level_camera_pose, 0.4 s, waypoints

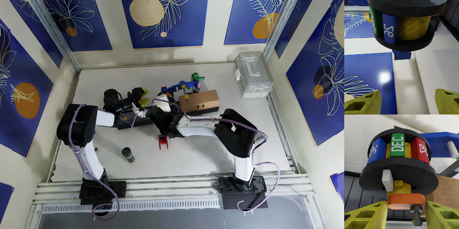R -40 804 545, 2 46 89, 92 -36 16, 36. L -153 800 614, 82 15 56, -10 99 -12, 51. Camera 941, -3 85 53, 100 3 0
R490701386502546589592464516036 L462700404582515556490599488051

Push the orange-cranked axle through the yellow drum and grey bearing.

R490700388503545589593466514032 L462700404582515556490599488050
